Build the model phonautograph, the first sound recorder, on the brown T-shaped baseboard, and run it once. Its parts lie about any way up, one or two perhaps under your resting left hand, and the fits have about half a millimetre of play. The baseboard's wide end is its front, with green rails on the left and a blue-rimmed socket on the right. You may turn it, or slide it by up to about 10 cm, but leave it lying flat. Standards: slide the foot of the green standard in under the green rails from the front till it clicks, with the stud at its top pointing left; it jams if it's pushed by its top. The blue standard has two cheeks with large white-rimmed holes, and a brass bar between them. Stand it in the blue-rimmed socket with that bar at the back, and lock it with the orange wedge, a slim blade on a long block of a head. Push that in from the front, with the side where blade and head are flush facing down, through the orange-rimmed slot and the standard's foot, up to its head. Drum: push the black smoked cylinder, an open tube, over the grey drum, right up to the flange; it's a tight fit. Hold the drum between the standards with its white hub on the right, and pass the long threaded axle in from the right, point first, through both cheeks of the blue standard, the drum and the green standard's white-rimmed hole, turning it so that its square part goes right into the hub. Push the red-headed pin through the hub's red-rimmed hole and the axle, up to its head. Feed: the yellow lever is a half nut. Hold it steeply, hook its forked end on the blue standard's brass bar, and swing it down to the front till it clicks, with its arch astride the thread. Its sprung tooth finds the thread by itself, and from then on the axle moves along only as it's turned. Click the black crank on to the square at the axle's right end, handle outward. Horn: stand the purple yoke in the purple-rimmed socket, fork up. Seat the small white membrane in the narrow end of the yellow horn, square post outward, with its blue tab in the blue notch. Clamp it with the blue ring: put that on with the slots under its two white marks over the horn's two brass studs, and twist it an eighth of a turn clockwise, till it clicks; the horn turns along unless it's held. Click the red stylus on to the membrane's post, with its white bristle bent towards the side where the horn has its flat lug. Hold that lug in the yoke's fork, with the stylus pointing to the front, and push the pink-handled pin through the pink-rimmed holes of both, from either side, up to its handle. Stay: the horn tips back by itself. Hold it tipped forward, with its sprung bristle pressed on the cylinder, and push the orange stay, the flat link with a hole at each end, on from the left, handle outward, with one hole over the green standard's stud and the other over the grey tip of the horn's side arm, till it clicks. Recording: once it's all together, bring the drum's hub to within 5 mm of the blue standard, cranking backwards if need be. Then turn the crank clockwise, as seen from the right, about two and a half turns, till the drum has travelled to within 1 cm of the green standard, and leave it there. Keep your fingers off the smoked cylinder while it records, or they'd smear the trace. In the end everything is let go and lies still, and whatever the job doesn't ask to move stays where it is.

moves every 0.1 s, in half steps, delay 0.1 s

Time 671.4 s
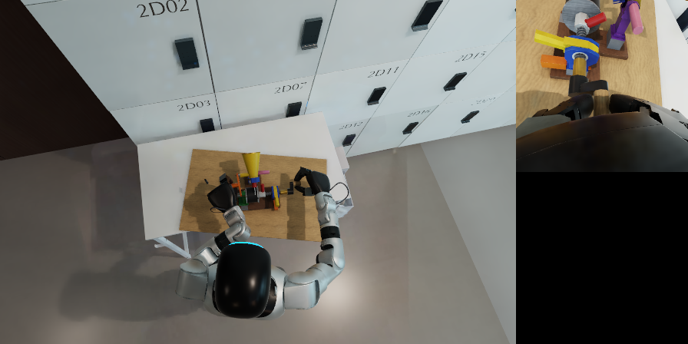C569 R544774344427567514492472596015e564743272 L485767339531571564458450576015e466756276

hold
hold
L497498501502498501490
L496496500
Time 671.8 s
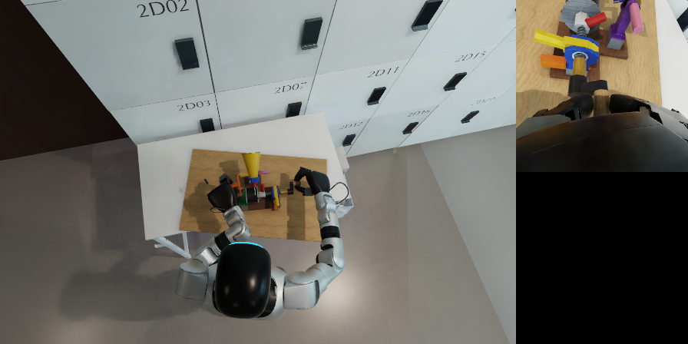C569 R544774344427567514492472596015e564743272 L485767339531571564458450576015e466756276

R500500500500498500518 L496496500502498501518
R500500500500498500518 L496498500502498501518
R500500500500500500515 L496496503502498501515
R500502500500500500510 L496494505502498501510
